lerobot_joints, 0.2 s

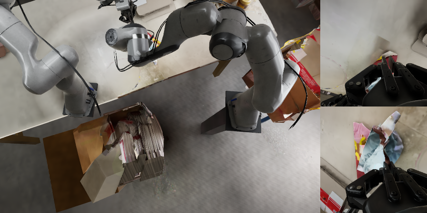R joints 57 46 22 -85 -43 111 41, 267 144 72, 34 -26 -91, -74 52 -42, 9. L joints 51 53 -77 -131 53 126 60, 430 215 91, -13 -15 -98, 84 -55 -3, 12. Camera -304 -10 1147, 22 1 -98, 8 -100 0
{"right_j1.pos": 57.4, "right_j2.pos": 46.1, "right_j3.pos": 21.9, "right_j4.pos": -84.5, "right_j5.pos": -43.1, "right_j6.pos": 110.8, "right_j7.pos": 40.7, "right_grip.pos": 11, "left_j1.pos": 50.8, "left_j2.pos": 52.9, "left_j3.pos": -77.3, "left_j4.pos": -130.8, "left_j5.pos": 52.5, "left_j6.pos": 126.1, "left_j7.pos": 60.4, "left_grip.pos": 13}

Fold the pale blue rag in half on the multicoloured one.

{"right_j1.pos": 57.4, "right_j2.pos": 46.1, "right_j3.pos": 21.9, "right_j4.pos": -84.5, "right_j5.pos": -43.1, "right_j6.pos": 110.8, "right_j7.pos": 40.7, "right_grip.pos": 0, "left_j1.pos": 42.3, "left_j2.pos": 51.4, "left_j3.pos": -72.7, "left_j4.pos": -129.3, "left_j5.pos": 57.4, "left_j6.pos": 128.3, "left_j7.pos": 56.0, "left_grip.pos": 14}
